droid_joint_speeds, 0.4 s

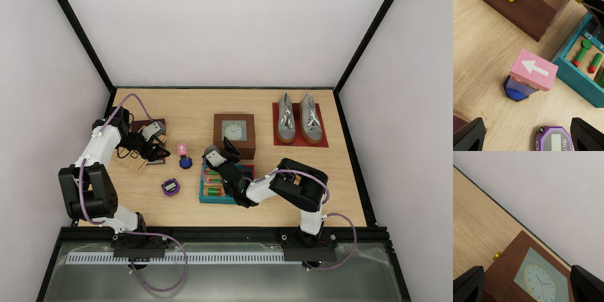R joints 62 108 39 65 48 -35, 311 20 164, 97 25 -4, 22 -75 62, 67. L joints 9 88 65 -59 43 55, 297 231 160, 19 -66 -73, -81 -53 27, 69. Camera -179 -1 961, 50 -1 -86, 0 -100 1

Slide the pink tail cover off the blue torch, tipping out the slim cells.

[0.00, -0.03, 0.00, -0.05, 0.00, 0.02, 0.26, -0.37, 0.15, 0.36, -0.18, -0.38, 0.24, 0.25]
